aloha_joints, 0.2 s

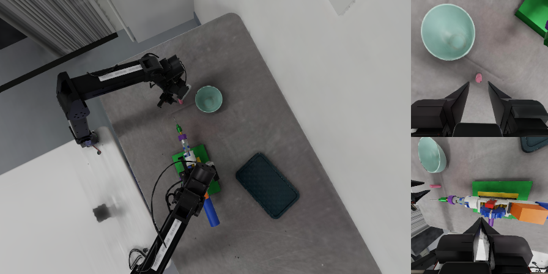R joints 33 114 115 -75 -16 42, 339 -31 176, 4 31 -95, -11 -94 -31, 0. L joints 2 117 96 -59 15 61, 432 277 78, 15 -23 -96, -87 -49 -2, 38. Camera 413 -17 936, 5 10 -99, 88 -47 0
[0.027, 2.034, 1.682, -1.034, 0.266, 1.057, 0.44, 0.577, 1.996, 1.999, -1.315, -0.275, 0.739, 0.00]

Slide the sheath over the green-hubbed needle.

[0.027, 2.034, 1.682, -1.033, 0.266, 1.057, 0.44, 0.600, 2.039, 2.062, -1.349, -0.251, 0.765, 0.00]
